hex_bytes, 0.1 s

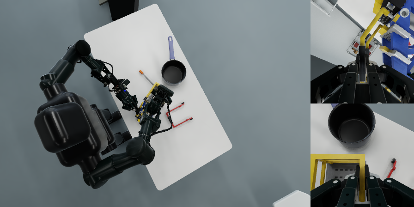R 62 1287 248, 28 86 43, 84 0 -55, 10. L -108 1355 152, 66 25 -71, 48 58 65, 13. Camera 1512, 0 99 14, 100 0 0

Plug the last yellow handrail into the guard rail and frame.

800800800800800800FFF7F281B7F6800800800FFF
